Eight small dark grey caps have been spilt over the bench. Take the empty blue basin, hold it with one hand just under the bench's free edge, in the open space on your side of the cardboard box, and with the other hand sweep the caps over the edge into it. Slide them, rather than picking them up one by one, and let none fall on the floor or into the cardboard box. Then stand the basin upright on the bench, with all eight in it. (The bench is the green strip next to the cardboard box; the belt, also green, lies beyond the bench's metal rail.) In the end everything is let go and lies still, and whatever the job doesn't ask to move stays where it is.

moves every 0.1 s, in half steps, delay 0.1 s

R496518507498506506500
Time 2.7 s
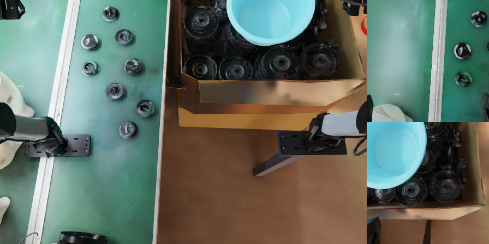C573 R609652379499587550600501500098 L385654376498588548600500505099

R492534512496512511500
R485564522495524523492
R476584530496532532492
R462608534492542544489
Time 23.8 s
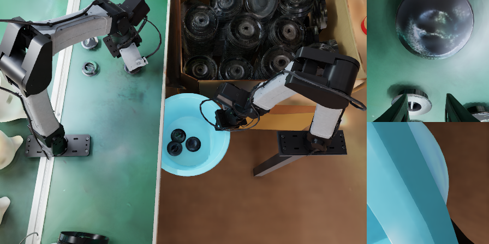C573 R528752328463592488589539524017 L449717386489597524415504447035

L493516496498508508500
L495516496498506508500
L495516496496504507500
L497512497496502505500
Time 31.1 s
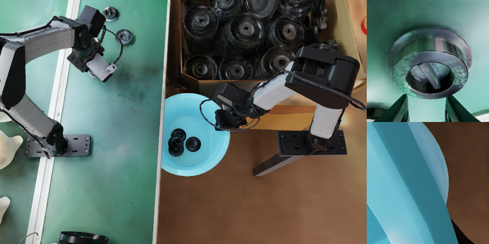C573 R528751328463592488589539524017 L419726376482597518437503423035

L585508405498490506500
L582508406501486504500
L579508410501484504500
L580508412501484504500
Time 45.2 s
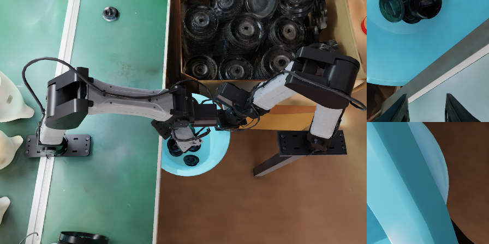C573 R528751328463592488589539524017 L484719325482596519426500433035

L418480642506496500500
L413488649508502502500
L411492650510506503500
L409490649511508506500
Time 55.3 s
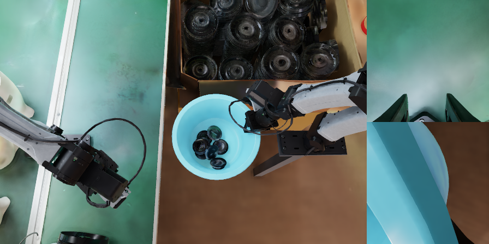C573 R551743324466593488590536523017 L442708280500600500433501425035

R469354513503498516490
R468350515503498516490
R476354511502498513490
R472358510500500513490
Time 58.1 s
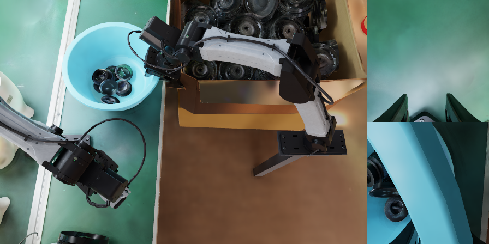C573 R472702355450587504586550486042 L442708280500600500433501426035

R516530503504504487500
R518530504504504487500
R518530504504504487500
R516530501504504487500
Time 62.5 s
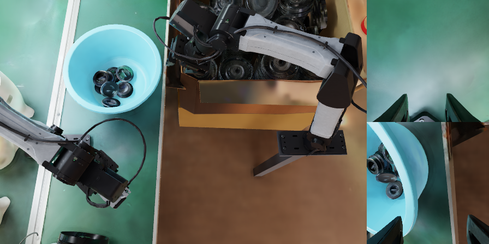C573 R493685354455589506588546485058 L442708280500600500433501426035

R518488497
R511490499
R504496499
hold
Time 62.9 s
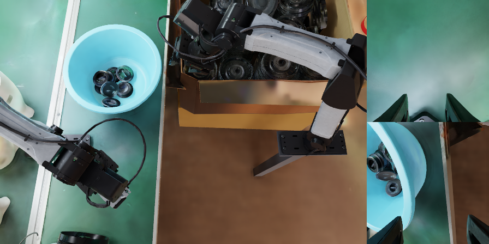C573 R495683353454589506587547486058 L442708280500600500433501426035

hold
hold
hold
hold
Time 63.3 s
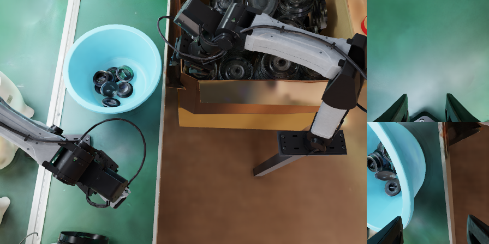C573 R495683353454589506588546486058 L442708280500600500433501426035

hold
hold
hold
hold
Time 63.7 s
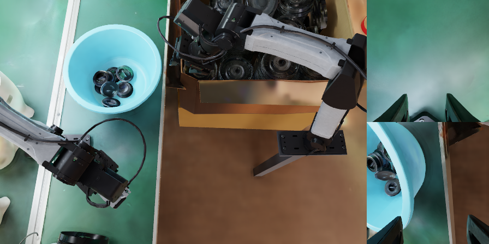C573 R495683353454589506588546486058 L442708280500600500433501426035

hold
hold
hold
hold
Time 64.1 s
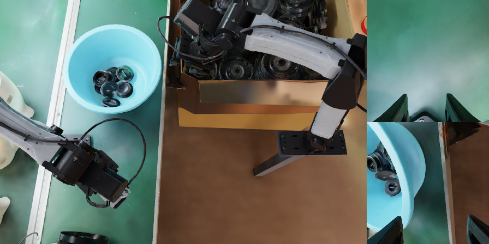C573 R495683353454589506588546486058 L442708280500600500433501426035

done
